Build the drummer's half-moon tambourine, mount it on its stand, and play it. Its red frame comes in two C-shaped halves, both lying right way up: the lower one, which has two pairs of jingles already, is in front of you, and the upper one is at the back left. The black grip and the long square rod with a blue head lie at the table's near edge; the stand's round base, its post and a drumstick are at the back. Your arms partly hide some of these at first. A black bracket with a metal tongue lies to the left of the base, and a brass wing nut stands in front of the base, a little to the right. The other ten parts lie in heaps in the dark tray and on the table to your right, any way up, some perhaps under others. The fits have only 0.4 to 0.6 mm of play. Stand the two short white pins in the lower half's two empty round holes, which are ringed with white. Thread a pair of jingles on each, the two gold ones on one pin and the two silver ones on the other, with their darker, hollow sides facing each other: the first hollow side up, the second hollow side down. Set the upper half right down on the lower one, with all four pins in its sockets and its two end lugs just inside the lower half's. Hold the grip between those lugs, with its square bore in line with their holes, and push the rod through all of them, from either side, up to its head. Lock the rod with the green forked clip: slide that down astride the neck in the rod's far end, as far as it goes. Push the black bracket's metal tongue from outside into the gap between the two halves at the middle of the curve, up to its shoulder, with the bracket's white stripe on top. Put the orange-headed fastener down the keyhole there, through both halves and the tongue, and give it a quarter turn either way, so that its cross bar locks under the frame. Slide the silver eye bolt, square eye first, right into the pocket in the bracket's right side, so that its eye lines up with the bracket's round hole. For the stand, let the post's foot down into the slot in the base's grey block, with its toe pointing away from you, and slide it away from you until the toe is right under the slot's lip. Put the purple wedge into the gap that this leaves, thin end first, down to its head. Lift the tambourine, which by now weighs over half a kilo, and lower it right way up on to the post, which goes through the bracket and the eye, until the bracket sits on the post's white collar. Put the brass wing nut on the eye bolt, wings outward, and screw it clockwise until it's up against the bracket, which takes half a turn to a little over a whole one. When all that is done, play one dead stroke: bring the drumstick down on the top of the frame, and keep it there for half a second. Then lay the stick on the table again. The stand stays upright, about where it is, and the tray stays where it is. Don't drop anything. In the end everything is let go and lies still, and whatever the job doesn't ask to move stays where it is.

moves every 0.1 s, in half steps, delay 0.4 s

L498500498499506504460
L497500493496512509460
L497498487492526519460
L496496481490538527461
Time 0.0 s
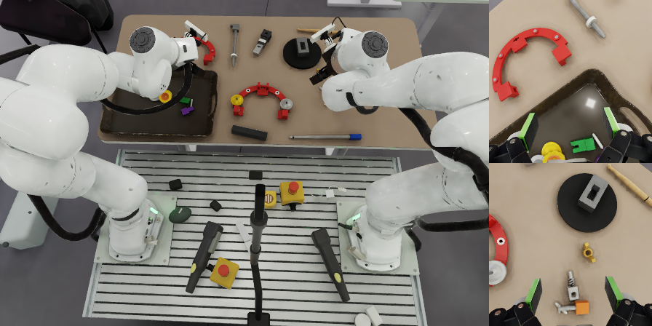C566 R565744444485588546581484557088e606630323 L452744449520586546584509446088e401631330

L491498477490542528471
L489502477489544530480
L491506476487546532490
L493508474487544532500
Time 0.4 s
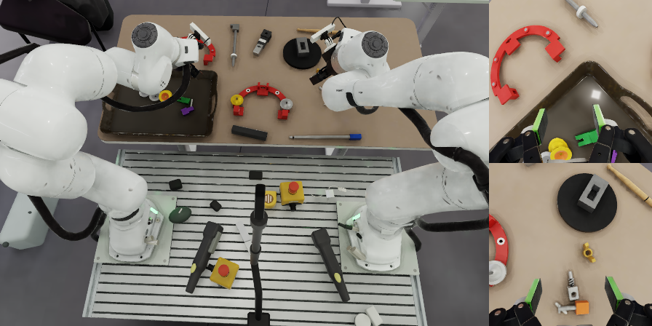C566 R565744444485588546581484557088e606630323 L451744447517590540573515434061e401631329

L491514476487544532500
L489520475487544532500
L489522475485544532500
L491524476485544532500
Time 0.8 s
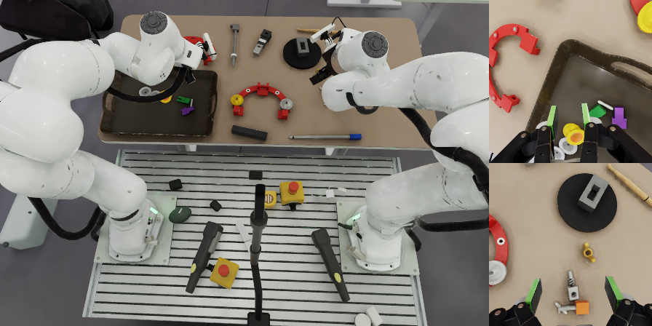C566 R565744444485588546581484557088e606630323 L449745442509595529546522414036e399631329

L491526477485544534500
L490528479487542534500
L491526484487536530500
L493522486489532524500
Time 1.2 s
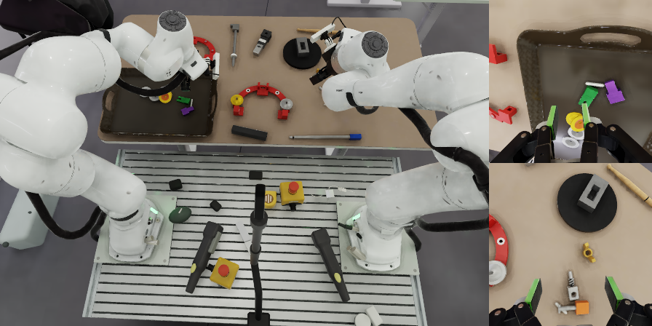C566 R565744444485588546581484557088e606630323 L447749436493598518510519402036e401631331

L495514493492522517500
L497508495496512509500
L498502498499506504500
hold
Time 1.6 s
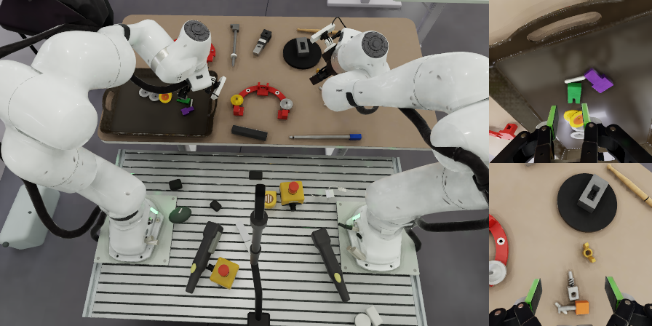C566 R565744444485588546581484557088e606630323 L444756431473596512472505404036e405631337

hold
hold
hold
hold
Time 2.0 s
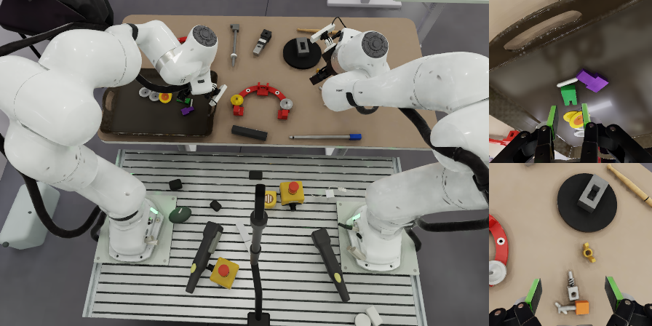C566 R565744444485588546581484557088e606630323 L444758430468594512464500407036e407632339

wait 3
L500510502
L498522502
L497528503
L497526505
L497518503
L498514502
L500512502
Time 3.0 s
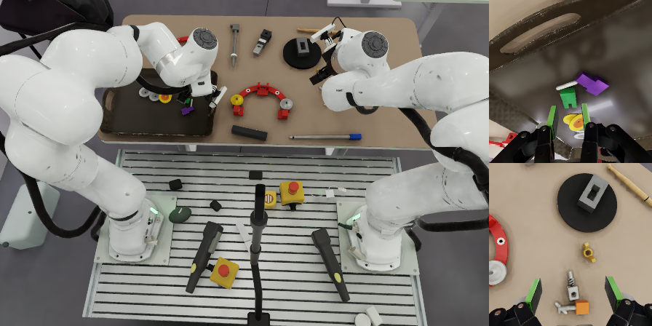C566 R565744444485588546581484557088e606630323 L444759429468594513464500407036e407632340

L499512504
L497516503
L497514503
L499508504
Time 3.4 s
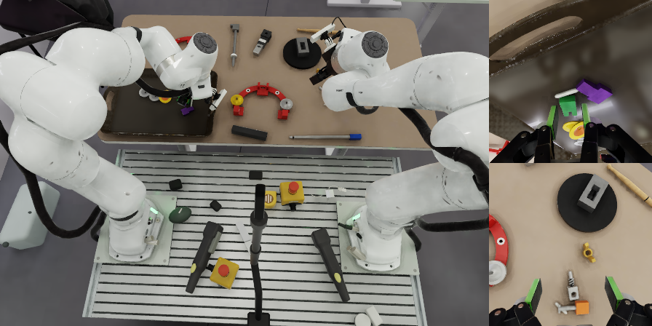C566 R565744444485588546581484557088e606630323 L443764430468594512464500407036e409632343

hold
L500500502500500500464
L500500502500500500464
L498500502500500500467
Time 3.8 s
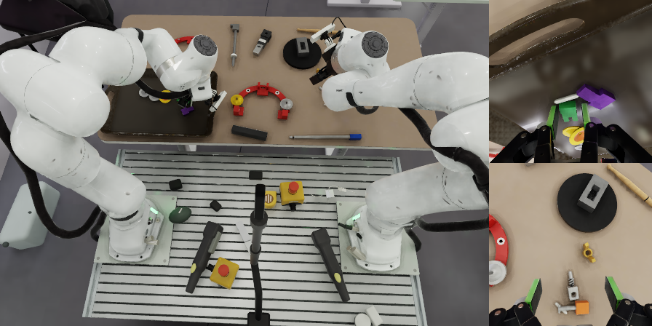C566 R565744444485588546581484557088e606630323 L443766430468594512464500407036e409632344

L500500502500500500477
L500500502500500500478
L500500500500500500478
L500502500500500500478
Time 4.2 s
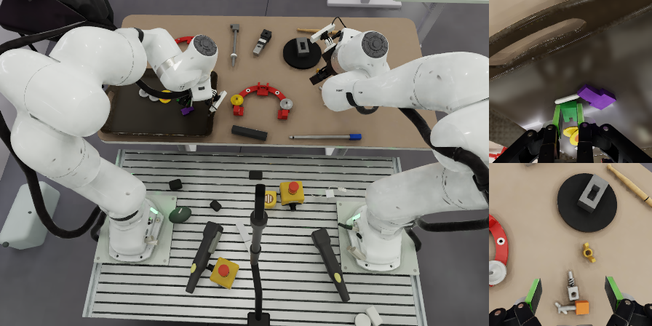C566 R565744444485588546581484557088e606630323 L443766430468594513464500407022e410632344

hold
L500486500
L500470500
L490454492498486500490
L479450483498472500490
L464464476500454498490
L455478470501442496490
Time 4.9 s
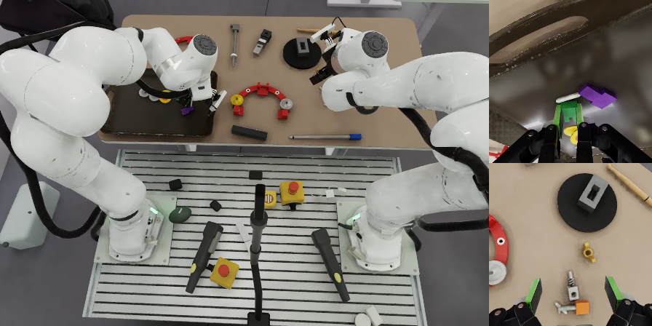C566 R565744444485588546581484557088e606630323 L443765431468594513464501407022e409632343

L448490464498440498490
L448492464498440498490
L446498464500440498490
L445502462500442498490
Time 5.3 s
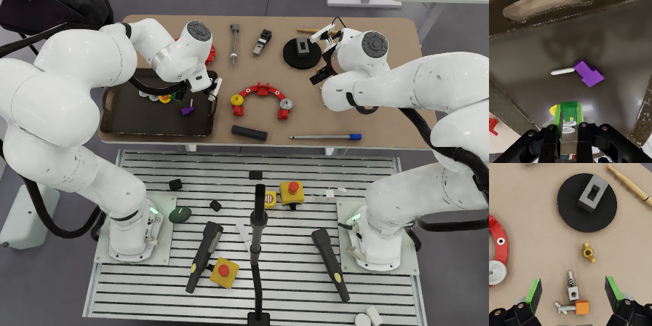C566 R565744444485588546581484557088e606630323 L437757427467594505490501400022e406631338

L445510462498442500490
L448514464496440499490
L451522469496440501490
L454526468496440501490
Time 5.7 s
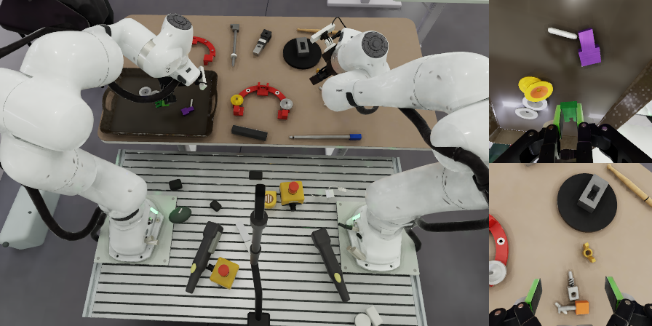C566 R565744444485588546581484557088e606630323 L425756420469595490536502407022e403631334

L470528477498456500490
L481528484498472500490
L495524493500486500490
L501520496
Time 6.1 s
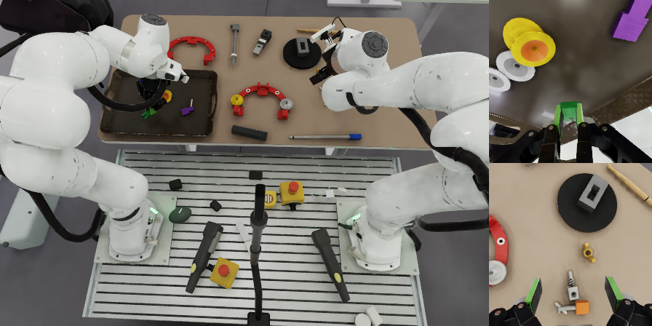C566 R565744444485588546581484557088e606630323 L414760413477594475574501433022e401631333

L504510501
L502506498
hold
hold
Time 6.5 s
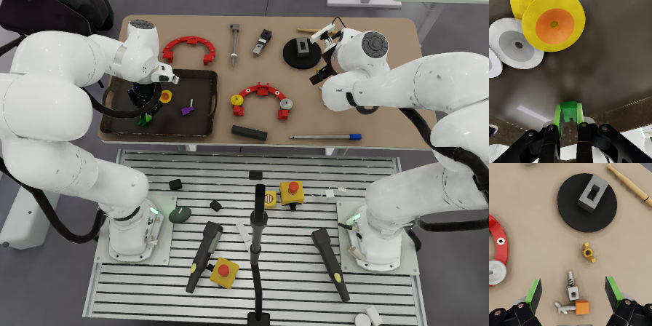C566 R565744444485588546581484557088e606630323 L410765411481594471585500447022e401631336

hold
hold
hold
hold
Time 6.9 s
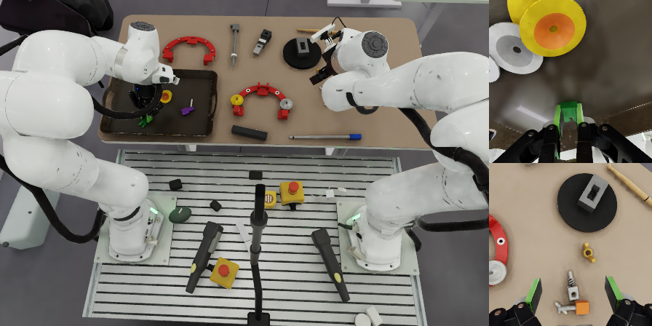C566 R565744444485588546581484557088e606630323 L410766411482594471585500447022e402631337

L500500498500500500514
L500500498500502500508
L500500498500502500508
hold
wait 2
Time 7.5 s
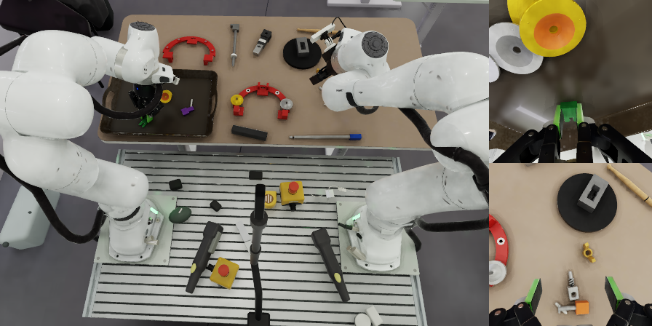C566 R565744444485588546581484557088e606630323 L410766411482594471585500447025e401631337

hold
L500486500
L500472500
L514452509498492502491
L531444517494484501491
L566452535489474504493
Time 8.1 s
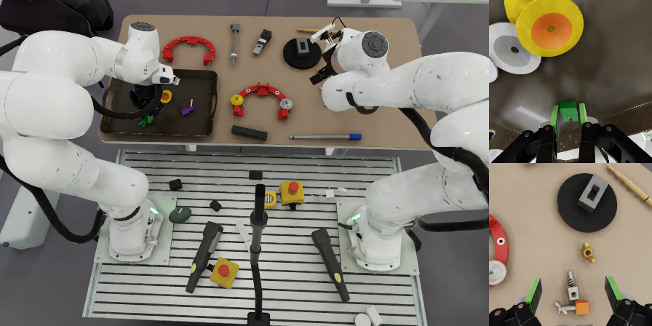C566 R565744444485588546581484557088e606630323 L410766410482594471585500447029e401631336

L588466548484464507500
L601486554482464506500
L598494556483468504500
L595506551481468502500
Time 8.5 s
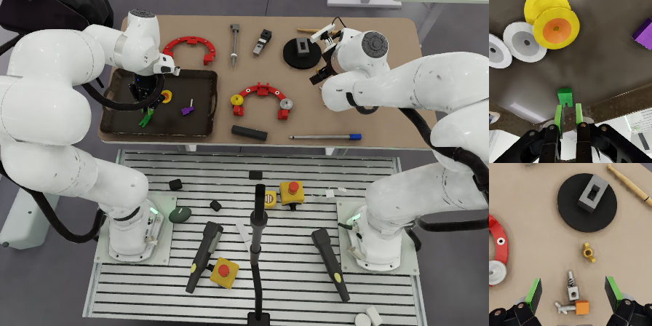C566 R565744444485588546581484557088e606630323 L415756413484593467589500455020e402632336

L596516547479468504500
L574522538481476502500
L551516527487484501500
L520502511496492501500
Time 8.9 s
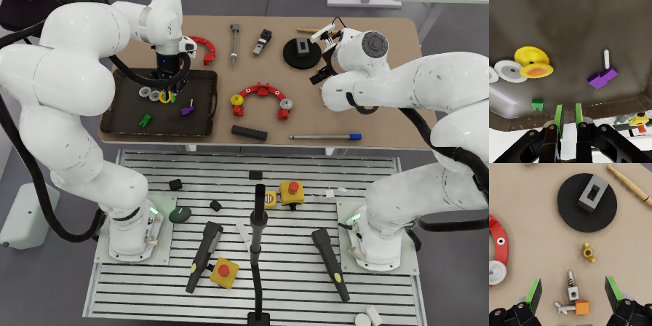C566 R565744444485588546581484557088e606630323 L435753423490588453598500479020e409635355

L505498503
hold
hold
hold
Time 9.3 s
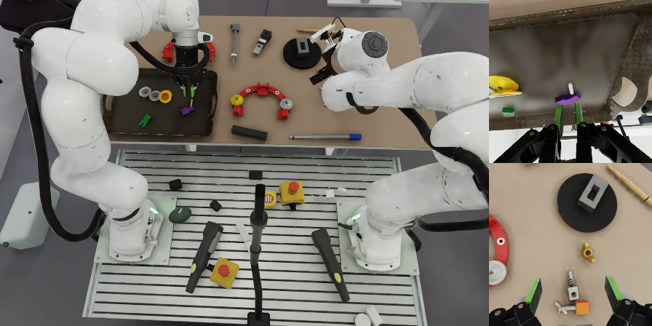C566 R565744444485588546581484557088e606630323 L448757429497582443600500494020e416642370

hold
L498512498
L499522496
L501530496
L500524498
L500518498
L500514498
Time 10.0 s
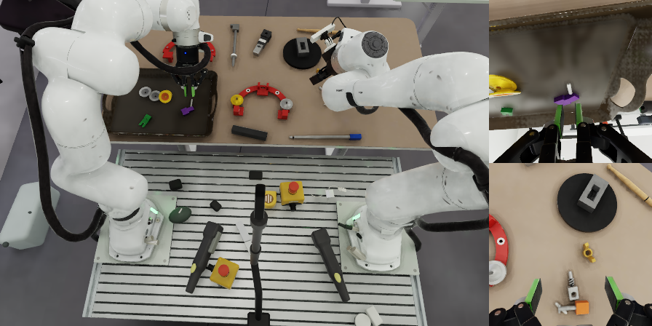C566 R565744444485588546581484557088e606630323 L449758429497582443600500495020e416643371

L500514498
L502514498
L502516498
L502514500
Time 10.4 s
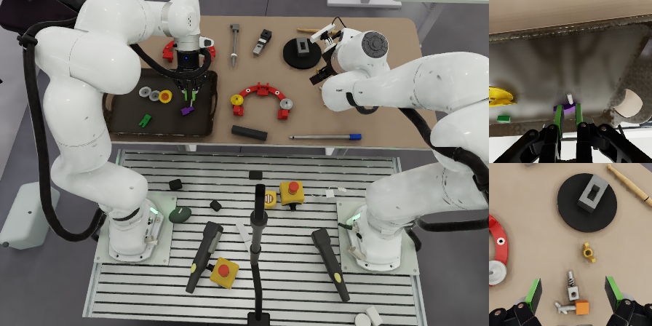C566 R565744444485588546581484557088e606630323 L449762429497582443600500495020e416643372

L502508500
hold
L502500500500500498480
L502500500500500498480
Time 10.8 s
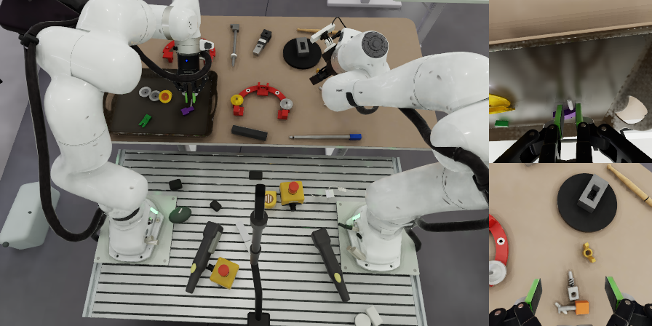C566 R565744444485588546581484557088e606630323 L449765428497582443600501495020e417644372

L502500500500500500483
L500500500498500500493
L500500500498500500495
L500500500500500500495
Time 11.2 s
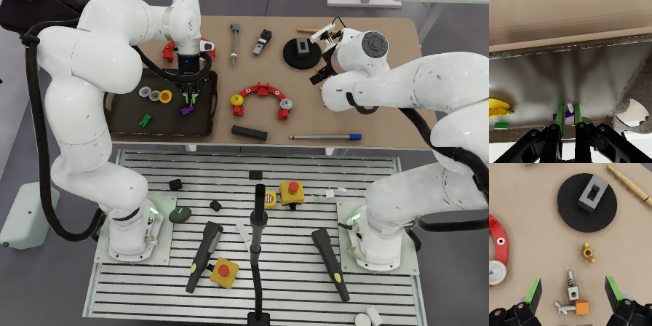C566 R565744444485588546581484557088e606630323 L449766428497582443600500495012e417644373

L500500502500500500495
hold
L500486500
L500472500
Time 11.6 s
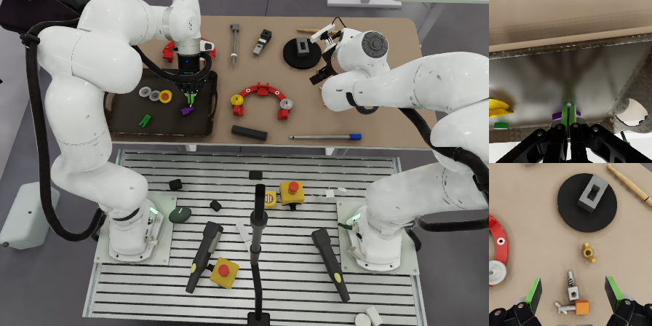C566 R565744444485588546581484557088e606630323 L449766428497582443600500495005e417644373

L504456501499508494495
L510450502497518485495
L522460505493532474495
L529472506493540466495
L533480509494542462495
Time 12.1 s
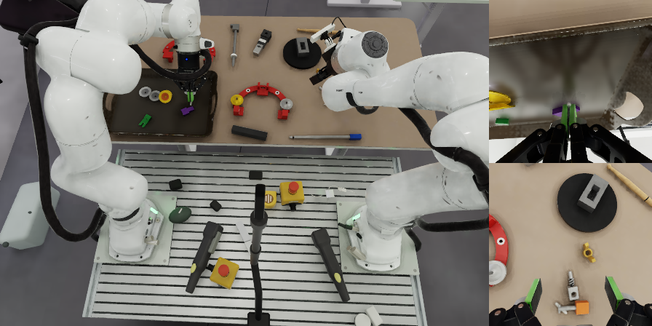C566 R565744444485588546581484557088e606630323 L449762428497582443600499493004e417643372

L533480509494544462495
L533480509494542462495
L537484510492542461495
L538488512492542461495
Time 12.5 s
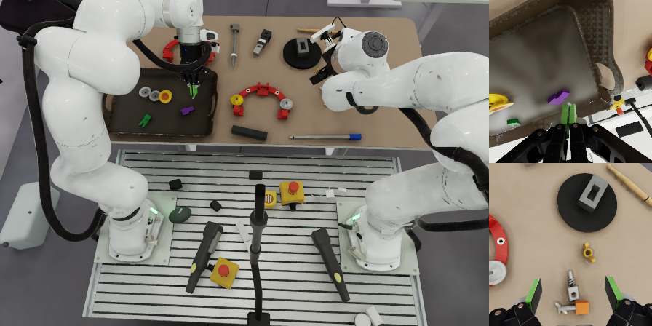C566 R565744444485588546581484557088e606630323 L454754429499580440592478469004e416643372

L538488512494542460495
L541488511496540460495
L539490510494540460495
L540494513494540460495
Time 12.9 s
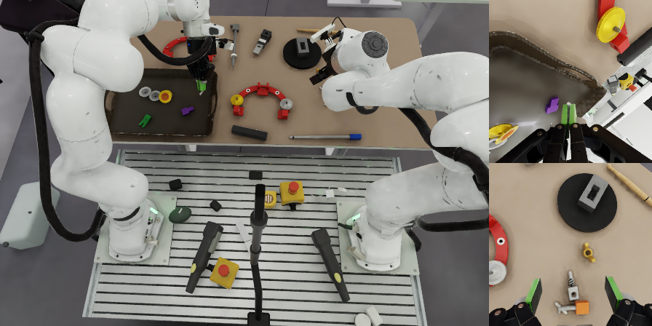C566 R565744444485588546581484557088e606630323 L460751431502578437571455446004e417645375

L542498513495540458495
L540500513497538456495
L540498513497538458495
L540502513497538458495
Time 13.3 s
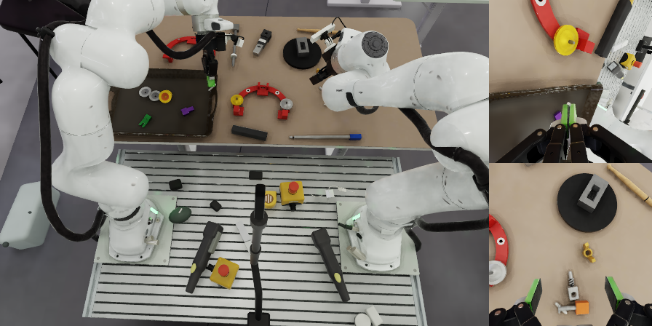C566 R565744444485588546581484557088e606630323 L470749433505574433528435430004e419650381

L543506511497538458495
L538508512497538456495
L536508512498538454495
L536510512498536454495
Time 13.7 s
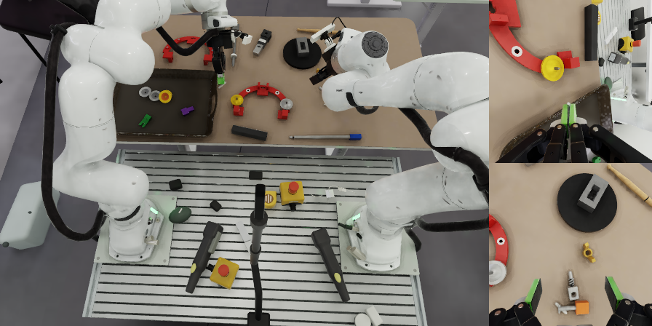C566 R565744444485588546581484557088e606630323 L479749436508570429484431429004e420656388

L536512512497536456495
L534514511499536457495
L532516511499536455495
L528518510500534453495
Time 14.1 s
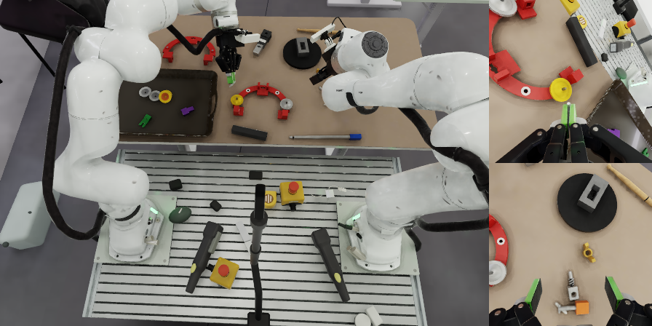C566 R565744444485588546581484557088e606630323 L486751438510567426448440439004e422664394

L526520512499534455495
L523520509501530459495
L521518507500526463495
L513512505499518475495
